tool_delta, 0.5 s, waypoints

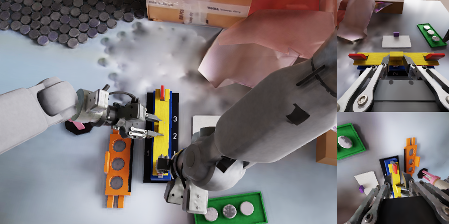R -9 876 176, -29 94 17, -95 -30 3, 30. L -21 918 289, 78 63 -1, -3 2 -100, 34. Camera 1002, 0 94 34, 100 0 0

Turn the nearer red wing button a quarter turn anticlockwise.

R500498540500500500499 L494503501499499499466
